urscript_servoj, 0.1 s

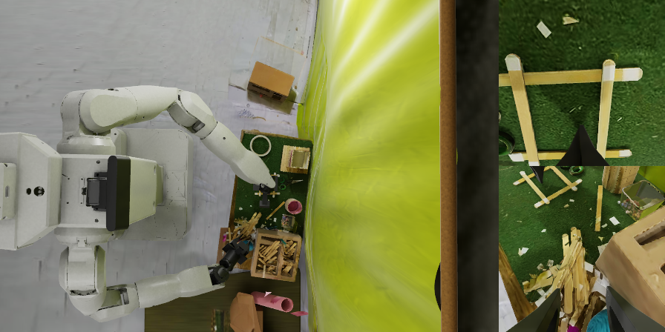R joints 14 -30 11 89 -2 -10 39, 448 -220 84, 48 61 -63, 79 -62 -1, 37. L joints 30 14 -61 -61 -38 37 63, 528 19 16, 0 0 -100, -100 1 0, 0. Torso joints -584. Base. Camera 444 46 1999, 1 2 -100, 100 2 1
servoj([0.2504, -0.5247, 0.1999, 1.5617, -0.0349, -0.1753, 0.6837]) # right
rq_move(149) # right
servoj([0.5198, 0.2525, -1.0574, -1.0589, -0.6687, 0.6508, 1.1011]) # left
rq_move(255) # left
set_torso([-0.584])
set_base([0.000, 0.000, 0.0000])

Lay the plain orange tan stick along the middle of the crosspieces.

rq_move(145) # right
servoj([0.4937, 0.2504, -1.0186, -1.0729, -0.7144, 0.6492, 1.1105]) # left
set_base([0.000, 0.000, 0.0002])
